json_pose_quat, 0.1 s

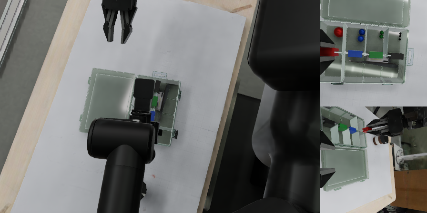R 409 -151 146, -15 86 -49, 99 10 -13, 31. L 259 60 91, -2 -24 -97, -98 -17 6, 14. Camera 176 216 1103, 7 -22 -97, -96 -29 0
{"right": {"position": [0.409, -0.151, 0.146], "rotation": [0.408, -0.605, -0.618, -0.294], "gripper": 0.031}, "left": {"position": [0.259, 0.060, 0.091], "rotation": [0.097, 0.763, -0.635, 0.071], "gripper": 0.014}}

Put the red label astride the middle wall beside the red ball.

{"right": {"position": [0.420, -0.147, 0.145], "rotation": [0.383, -0.585, -0.655, -0.286], "gripper": 0.032}, "left": {"position": [0.254, 0.063, 0.081], "rotation": [0.060, 0.750, -0.656, 0.066], "gripper": 0.007}}
